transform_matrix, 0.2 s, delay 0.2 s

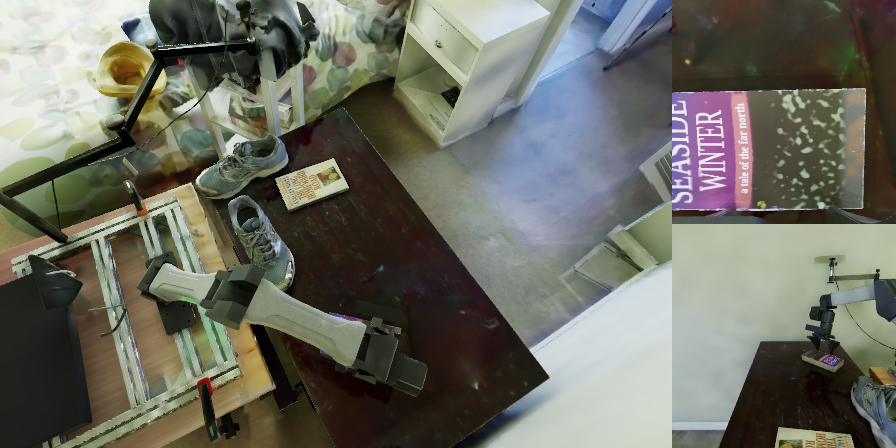R 332 -360 30, 18 20 -96, 77 -64 1, 73. Camera 234 -416 932, 20 40 -90, 90 -44 0
matrix: 0.618 0.766 0.177 0.332 0.739 -0.643 0.202 -0.360 0.268 0.006 -0.963 0.030; gripper: 0.073

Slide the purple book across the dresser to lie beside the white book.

matrix: 0.440 0.890 0.119 0.381 0.843 -0.455 0.286 -0.300 0.309 -0.025 -0.951 0.023; gripper: 0.074
